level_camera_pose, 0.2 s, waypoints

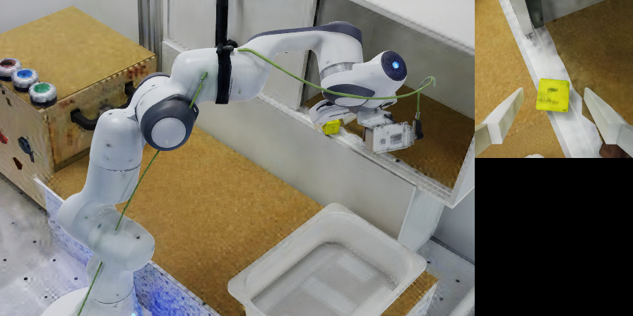R 302 1025 1385, -22 83 50, 92 1 39, 80. Camera 1284, 4 64 77, 100 -6 0
R575756596478583550592501539080

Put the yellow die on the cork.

R575757596478584551592500539080
